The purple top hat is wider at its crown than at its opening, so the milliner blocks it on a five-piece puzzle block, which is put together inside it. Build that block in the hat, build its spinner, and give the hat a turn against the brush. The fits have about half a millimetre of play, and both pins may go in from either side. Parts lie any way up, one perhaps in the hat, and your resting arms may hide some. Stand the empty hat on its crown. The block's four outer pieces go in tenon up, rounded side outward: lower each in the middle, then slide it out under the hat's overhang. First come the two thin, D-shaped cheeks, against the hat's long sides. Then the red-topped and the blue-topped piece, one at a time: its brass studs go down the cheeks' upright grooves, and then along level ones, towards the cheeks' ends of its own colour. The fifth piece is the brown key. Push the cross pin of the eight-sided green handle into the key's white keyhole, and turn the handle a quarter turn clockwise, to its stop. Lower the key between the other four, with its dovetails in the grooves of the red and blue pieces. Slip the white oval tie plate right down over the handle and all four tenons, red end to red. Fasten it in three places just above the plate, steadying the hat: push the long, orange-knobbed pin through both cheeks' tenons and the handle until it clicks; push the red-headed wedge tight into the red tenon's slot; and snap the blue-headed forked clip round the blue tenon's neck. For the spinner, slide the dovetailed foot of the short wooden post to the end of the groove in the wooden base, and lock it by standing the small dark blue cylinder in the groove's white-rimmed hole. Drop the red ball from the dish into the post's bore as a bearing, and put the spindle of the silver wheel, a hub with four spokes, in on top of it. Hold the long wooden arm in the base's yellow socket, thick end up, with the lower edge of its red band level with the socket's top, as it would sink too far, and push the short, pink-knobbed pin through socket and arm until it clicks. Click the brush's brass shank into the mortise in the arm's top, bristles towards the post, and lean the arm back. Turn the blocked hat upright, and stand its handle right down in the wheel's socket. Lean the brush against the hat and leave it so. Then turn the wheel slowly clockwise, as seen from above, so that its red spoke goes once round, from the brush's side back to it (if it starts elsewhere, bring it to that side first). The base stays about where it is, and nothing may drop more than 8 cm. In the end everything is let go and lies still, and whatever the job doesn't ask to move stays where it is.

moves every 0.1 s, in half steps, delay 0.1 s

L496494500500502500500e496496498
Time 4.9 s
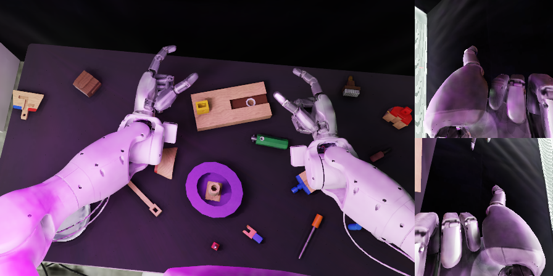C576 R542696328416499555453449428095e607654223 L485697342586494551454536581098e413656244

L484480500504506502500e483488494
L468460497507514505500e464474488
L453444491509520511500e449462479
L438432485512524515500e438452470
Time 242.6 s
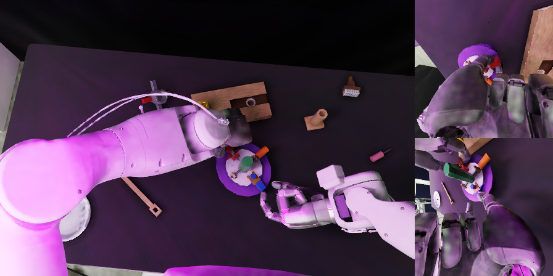C576 R534712272444552565579510560024e620634212 L510721299487599492577515562013e439619262

L500500500498500500512
hold
hold
hold
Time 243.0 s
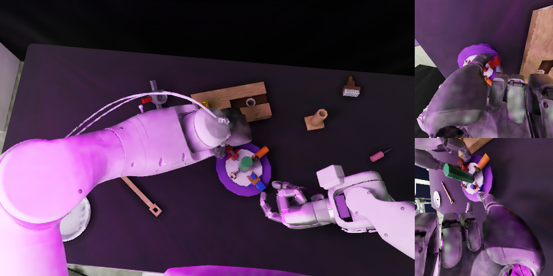C576 R534712272444552565579510560024e620634212 L510721299487599492577516562024e439619262

hold
L502488500
L502476502
L502474504
L500476502
L500474502
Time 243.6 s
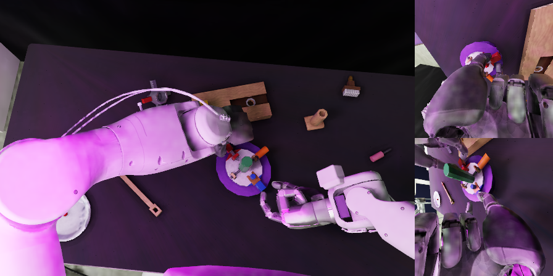C576 R534712272444552565579510560024e620634212 L510716299486599492577516562025e438617262

L502470502
L502470502
L502474502
L500486502
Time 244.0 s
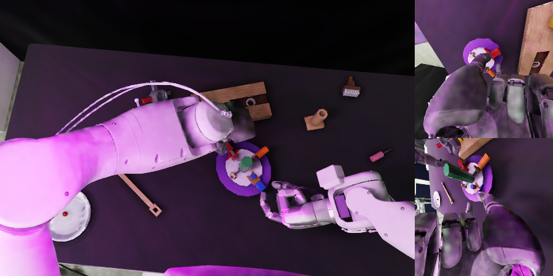C576 R534712272444552565579510560024e620634212 L511710300486599492577516562025e437614261

L500496500
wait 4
R502502500e500500500
R502508498503494494500e498498504
R504514496511486487500e495494511
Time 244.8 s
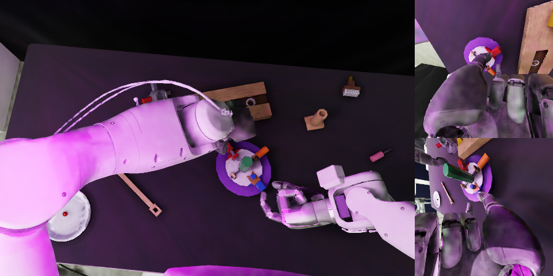C576 R534713272444552565579509561024e620634213 L511710300486599492577516562025e437613261

R508522495516480480500e494490515
R512526497520476476500e490488519
R518530500523472471500e488484523
R525532503527468467500e487480526
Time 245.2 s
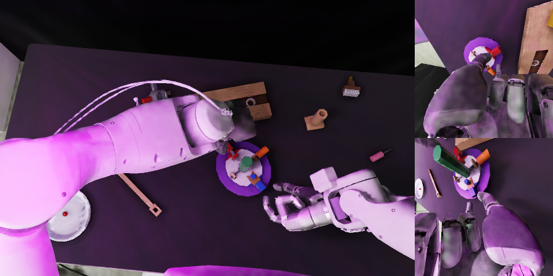C576 R536718271443553562567488573024e618632216 L511709300486599492577516562025e437613261

R529530509530464463500e485478528
R536528514532460460500e483474528
R543524522532458460500e481472528
R547518529534456460500e481470526
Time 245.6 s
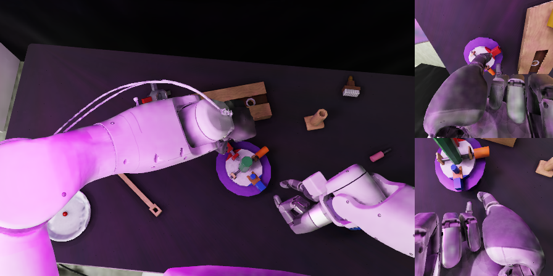C576 R544724273441557558537455581024e615627222 L511709300486599492577516562025e437613261

R550510533534456460500e480468524
R550504539532458460500e480466522
R551498543532458460500e478466520
R549492543530460463500e480466518
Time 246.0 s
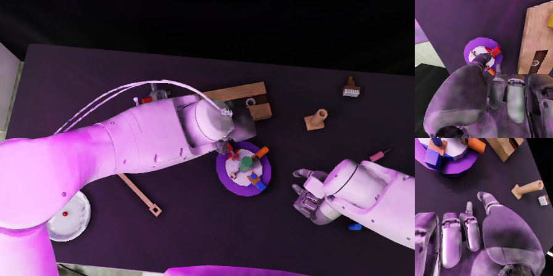C576 R555726280441561553493431572024e611620227 L511709300486599492577516562025e437613261

R545486541526462465500e481468514
R539482540523466469500e483472512
R534482535519470474500e485474510
R527484529516476478500e487480507
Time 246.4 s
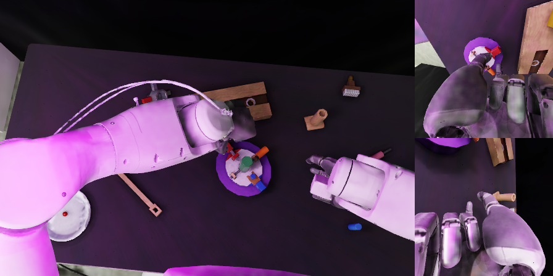C576 R564723289443566549457425551024e607614230 L511709300486599492577516562025e437613261

R518488522512482485500e490486505
R509492513507490491500e494492503
R502496504e498496500
hold
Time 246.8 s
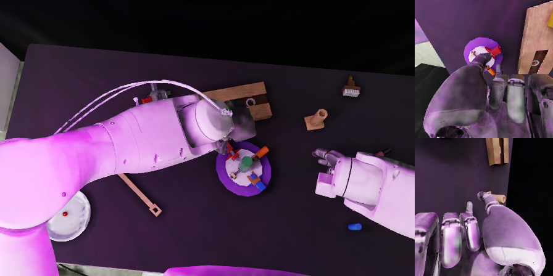C576 R567721292444568548445427540024e605611231 L511709300486599492577516562025e437613261

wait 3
R504502504502498498500e498500502
R511504511505492491500e494500505
R516506520508484485500e489502509
R523508530514476480500e483502514
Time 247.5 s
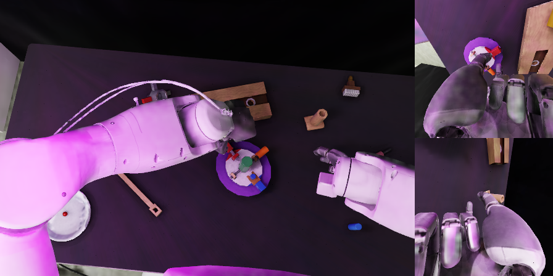C576 R570722295446570547438429534024e604611232 L511709300486599492577516562025e437613261

R526508537517468474500e480502518
R525506542519460470500e476502521
R521504546519454468500e472502523
R517504548518450464500e469504526
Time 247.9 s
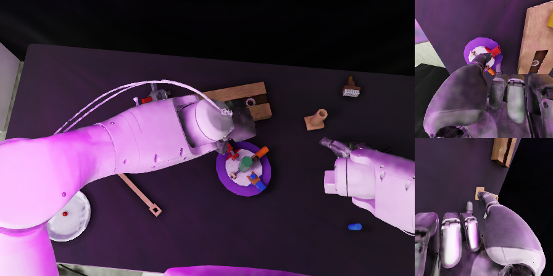C576 R575723303448574543420440508024e600611235 L511709300486599492577516562025e437613261

R509502547520446464500e467506526
R501502544518442464500e466506524
R496502539514442464500e466506522
R492502533510444465500e466506520
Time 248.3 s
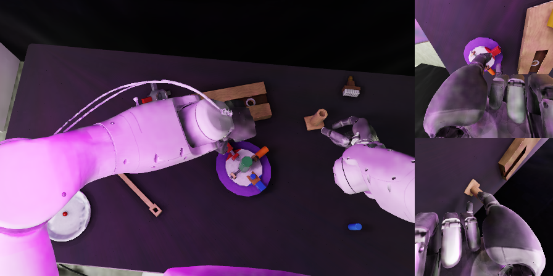C576 R577723313454582534413466465024e593612240 L511709300486599492577516562025e437613261

R487504528508446467500e466506520
R484506520507450471500e470506517
R485506514503454474500e473506513
R487506509502462478500e479504510
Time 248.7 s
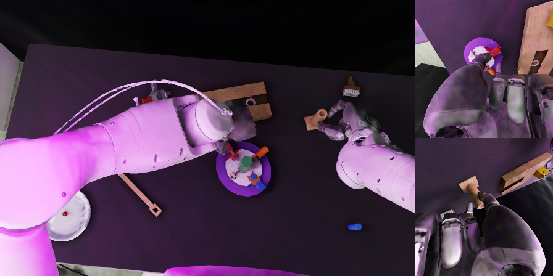C576 R574724318464590522428488431024e586613244 L511709300486599492577516562025e437613261

R491504507502474484500e483504508
R494504503501486492500e490502505
Re496502502
hold
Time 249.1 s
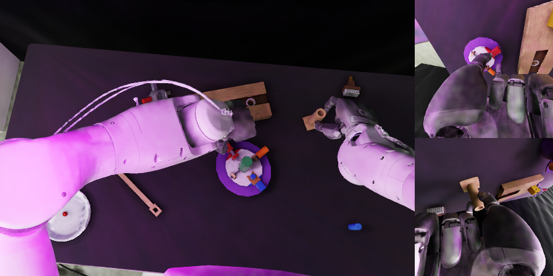C576 R573725320470594518440496420024e583614246 L511709300486599492577516562025e437613261

hold
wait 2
R496500500500488500514
R492498503500476500514
R494512505500484500508
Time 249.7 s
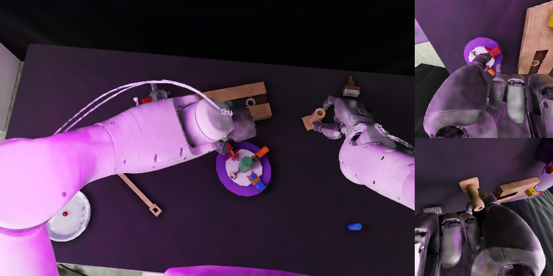C576 R572725320469594516446496416034e583615246 L511709300486599492577516562025e437613261

R498524504
R496520500
R496516500
R496516502
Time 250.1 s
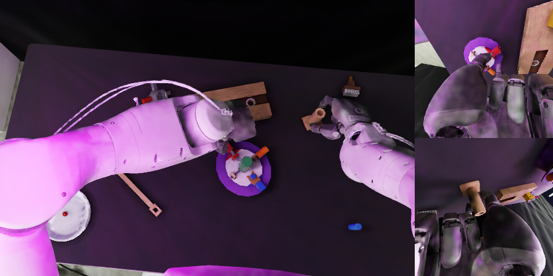C576 R571728320468594515449496414038e583618246 L511709300486599492577516562025e437613261

R498514502
R498510502
R498506502
R498504502
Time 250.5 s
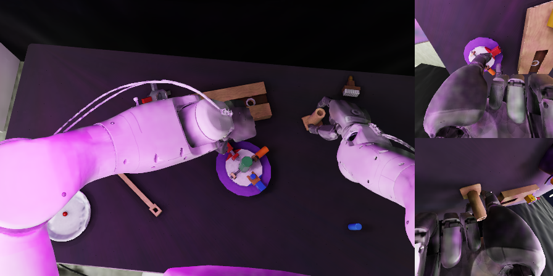C576 R571731321468594514449496414038e583621247 L511709300486599492577516562025e437613261

R500502500500500500461
R500500500500500500461
R500500500500500500479
R500500500500500500479
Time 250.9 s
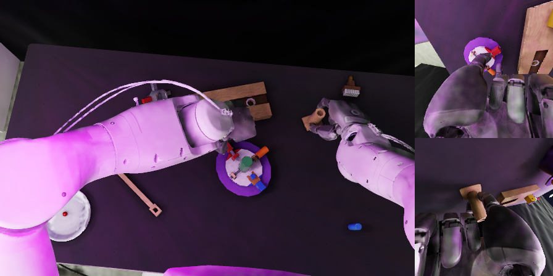C576 R571732321468594514449496414024e583621247 L511709300486599492577516562025e437613261

R500500500500500500479
R500492500
R500484500
R500476502
R502472502
R502472502
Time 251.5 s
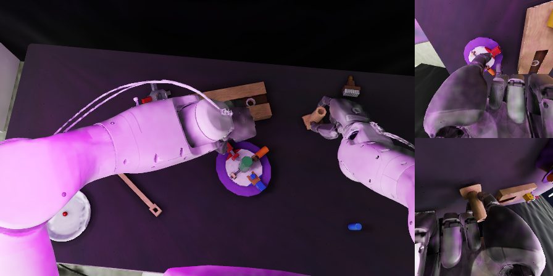C576 R571728321468594514449496414024e583618246 L511709300486599492577516562025e437613261

R502472500
R502472500
R502480500
R502492500
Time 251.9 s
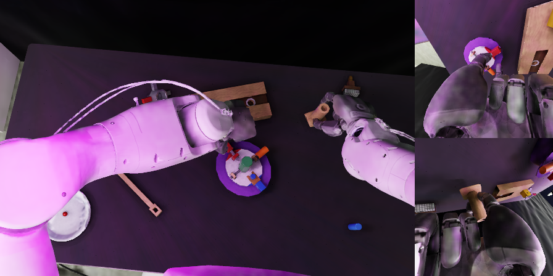C576 R571722321468594514449496414024e583613246 L511709300486599492577516562025e437613261

hold
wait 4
L492496503500496496500e486502498
L475486513497486488500e455510491
L456474523492476481500e424520482
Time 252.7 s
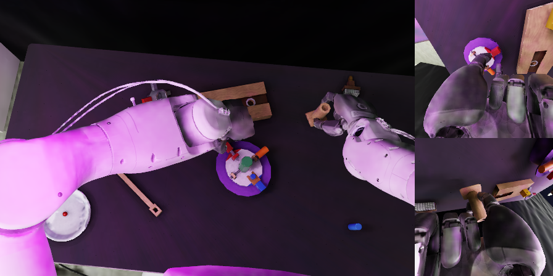C576 R571722321468594514449496414024e583612245 L509708301491599490575513565025e431614259

L441468527491472477500e410524471
L438472525494474479500e416522469
L458482519497482486500e445514476
L483492506499494494500e479506490
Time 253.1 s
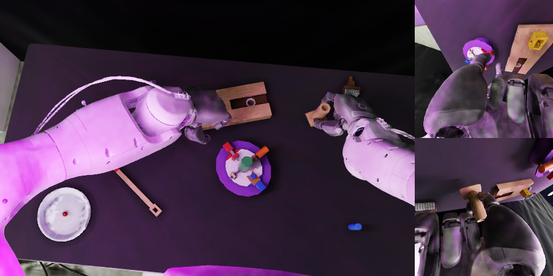C576 R571722321468594514449496414024e583612245 L498703305506599486564507576025e418617255

hold
hold
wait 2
R487502513502502500490e494508505
R455512545502506498490e475530515
